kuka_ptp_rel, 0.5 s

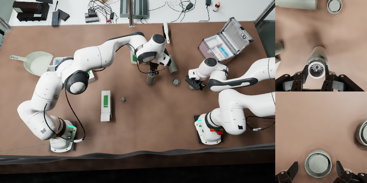R joints -93 44 82 -164 -81 135 -66, 303 -473 22, 0 0 -100, 76 65 0, 85. L joints -46 48 -26 -66 21 109 5, 363 -135 180, 0 0 -100, -97 -24 0, 41. Camera -217 7 1226, 38 -2 -93, -5 -100 1

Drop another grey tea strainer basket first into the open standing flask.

R: PTP_REL {A1 1.28, A2 0.06, A3 -1.56, A4 0.30, A5 -1.20, A6 0.38, A7 0.86}
R: GRIP(84.6)
L: PTP_REL {A1 0.19, A2 -0.28, A3 0.08, A4 -1.03, A5 -0.04, A6 0.79, A7 -0.09}
L: GRIP(1.2)
